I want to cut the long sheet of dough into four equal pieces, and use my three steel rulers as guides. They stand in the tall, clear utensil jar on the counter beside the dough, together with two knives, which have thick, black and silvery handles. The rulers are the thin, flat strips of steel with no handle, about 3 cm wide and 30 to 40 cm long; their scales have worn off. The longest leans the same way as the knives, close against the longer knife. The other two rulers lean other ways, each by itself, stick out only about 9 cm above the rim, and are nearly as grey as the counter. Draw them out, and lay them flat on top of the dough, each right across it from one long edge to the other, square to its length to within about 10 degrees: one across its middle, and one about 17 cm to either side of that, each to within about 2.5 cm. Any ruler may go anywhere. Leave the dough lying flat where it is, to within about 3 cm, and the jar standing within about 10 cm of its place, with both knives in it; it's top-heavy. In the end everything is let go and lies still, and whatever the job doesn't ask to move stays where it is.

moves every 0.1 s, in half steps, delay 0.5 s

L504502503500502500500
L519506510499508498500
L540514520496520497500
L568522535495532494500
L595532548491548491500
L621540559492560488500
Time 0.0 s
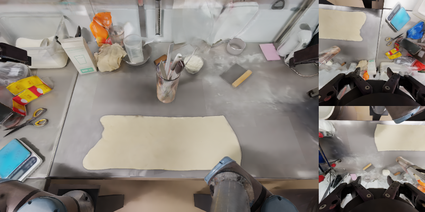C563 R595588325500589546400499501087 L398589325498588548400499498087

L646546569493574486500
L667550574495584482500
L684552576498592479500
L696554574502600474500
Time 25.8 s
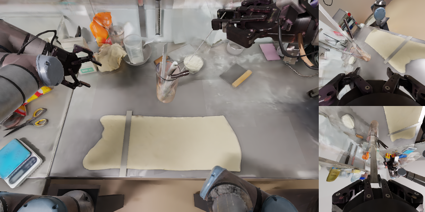C563 R530562336423535552447509416028 L438629344570572505448555435087

R510452488
R510452488
R510452488
R511450487
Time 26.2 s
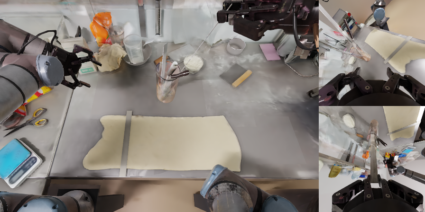C563 R531556334423535552447509416028 L438629344570572505448555435087

R511450487
R511450487
R511450487
R510454488
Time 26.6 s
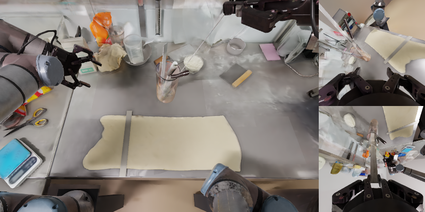C563 R532551333423535552447509416028 L438629344570572505448555435087

R508456489501502497490
R508458489
R507468492
R503476494
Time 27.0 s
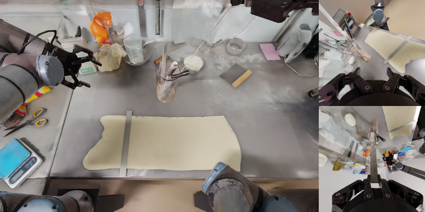C563 R533545332423535552447509416028 L438629344570572505448555435087

R503486496
R501492497
R501494497
R501496497
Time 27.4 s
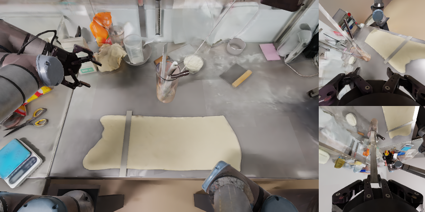C563 R534540330423536553447510416028 L438629344570572505448555435087

hold
hold
hold
hold
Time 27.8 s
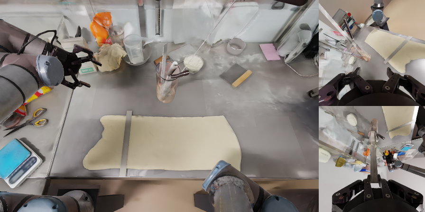C563 R534539330423536553447510416028 L438629344570572505448555435087

hold
hold
R499506503497502499490
R501520506488500499490
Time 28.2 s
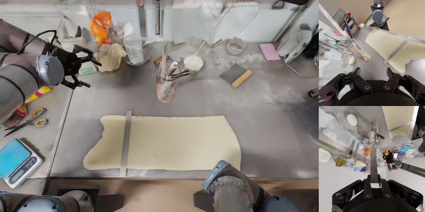C563 R535538330423536553447510416028 L438629344570572505448555435087

R505546513476498501490
R507578519462496500490
R512610528445494499490
R514642531432494495490
R514674536419494492490
R514700536409496486490
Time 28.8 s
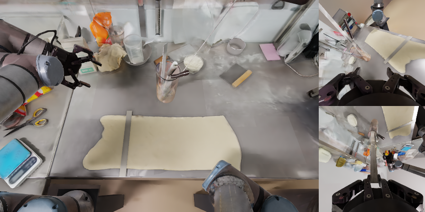C563 R535539330424537553446509416028 L438629344570572505448555435087

R512724536403498478490
R511742535398500469490
R508756532398504460490
R505762527401506452490
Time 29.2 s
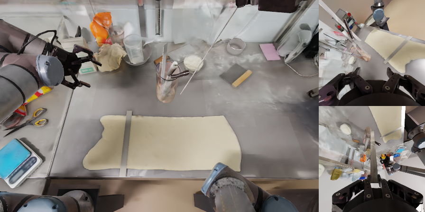C563 R536553333423549541448489415028 L438629344570572505448555435087

R503702519428506461490
R501702515432508456490
R502702512438508449490
R501712511438510442490
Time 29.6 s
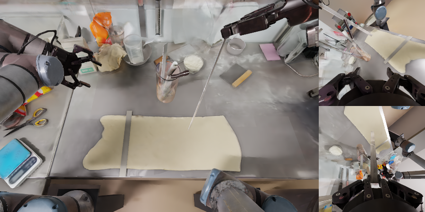C563 R538580338428568516447461425028 L438629344570572505448555435087

R500716509441512438490
R501708506449512436490
R499688503457512439490
R498662501467510445490
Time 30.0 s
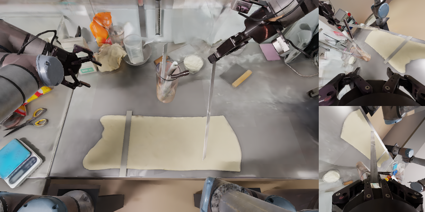C563 R538606340442581493437449442028 L438629344570572505448555435087

R498632501476508454490
R499596498484506465490
R499562498491502478490
R499538498494502488490
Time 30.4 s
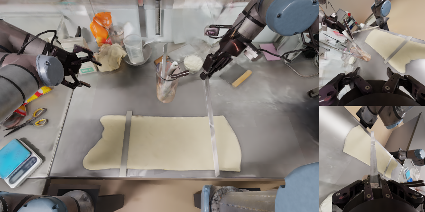C563 R539631341463589474422455457028 L438629344570572505448555435087

R499522498496500493490
R499512498
R499508498
R497506499
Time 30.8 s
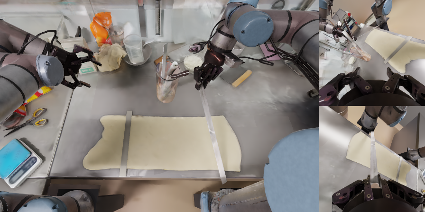C563 R539645342479592467413466463028 L438629344570572505448555435087

R497504499
R502510504496504497490
R507530514491512491490
R517558529481522481490
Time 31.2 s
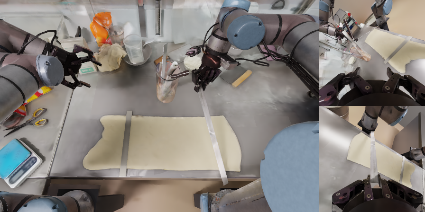C563 R539648341481592465412468464028 L438629344570572505448555435087

R527590544470534468490
R537620553462542457490
R539642554458548450490
R540650551459548447490
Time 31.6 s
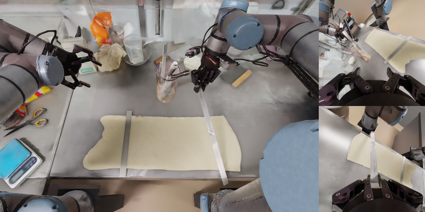C563 R539649341482592464412469465028 L438629344570572505448555435087

R536642542464542449490
R530614532472532458490
R519576519481522472490
R513544511489512483490
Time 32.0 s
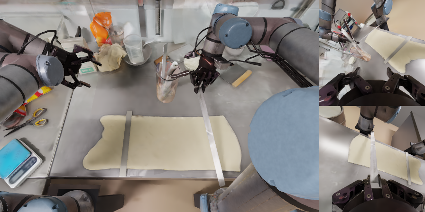C563 R542661347489588455404478482028 L438629344570572505448555435087

R505522506495506491490
R505508504
R502502504
hold
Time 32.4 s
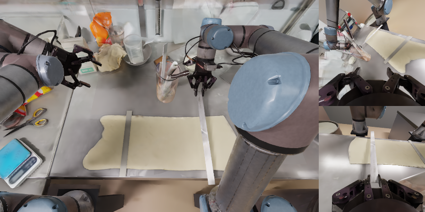C563 R546677351497582444400497500028 L438629344570572505448555435087

hold
hold
hold
hold
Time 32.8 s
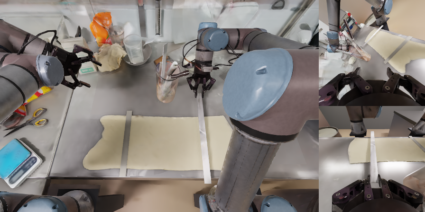C563 R547680352499581442400500502028 L438629344570572505448555435087

hold
R499508498
R496516497
R495526496
R495536494
R495540494
R495542494
R495538496
R495532496
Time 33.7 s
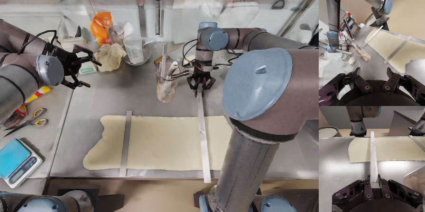C563 R547680353499582442400501502028 L438629344570572505448555435087

R496524497
R498516496
R498510496498500501518
R498506496498500501518
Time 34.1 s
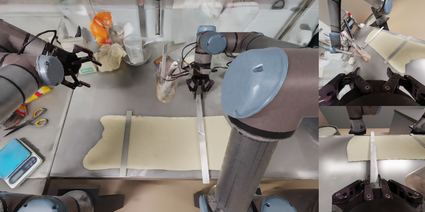C563 R546685352499582442400500502028 L438629344570572505448555435087

R498504496498500501518
R499502498500500500518
R499494498500500500512
R501486497
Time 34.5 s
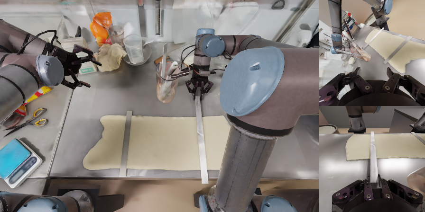C563 R546687352499582442400500502028 L438629344570572505448555435087

R506480495
R512472492
R518470491
R524470490
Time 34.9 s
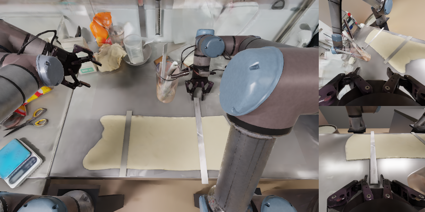C563 R546687352499581442400500502046 L438629344570572505448555435087

R529470487
R531472486
R530474484
R528476485
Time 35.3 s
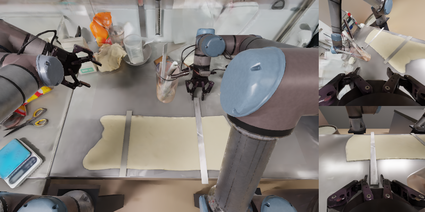C563 R546685351499581442400500502046 L438629344570572505448555435087

R521482489
R514488493
R510492497
R506494499
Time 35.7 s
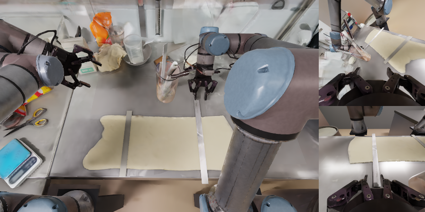C563 R550682349499581442400500502046 L438629344570572505448555435087

R504496500
hold
hold
hold
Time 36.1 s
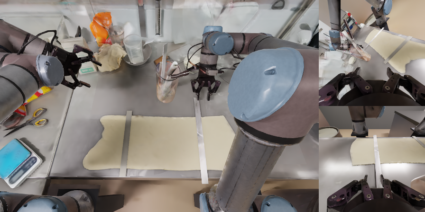C563 R552681348499581442400500502046 L438629344570572505448555435087

hold
hold
R494496505502500504500
R483486515509498513500
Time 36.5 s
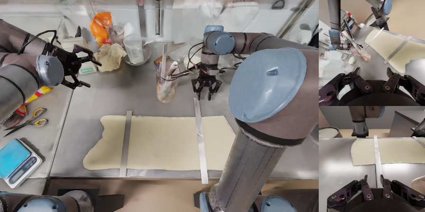C563 R553680348499581442400500502046 L438629344570572505448555435087

R466466531521494527500
R448440552536490547500
R431412572552484561500
R416378591568476575500
R408344604585468582500
R402310611600458584500
R404278611609452581500
R428320582588462560500
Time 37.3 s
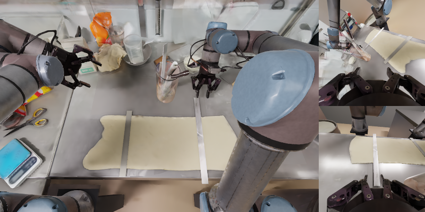C563 R548675352489586450401487499046 L438629344570572505448555435087

R434306573593458553500
R440296558596458547500
R442284548602456544500
R447284537599456539500
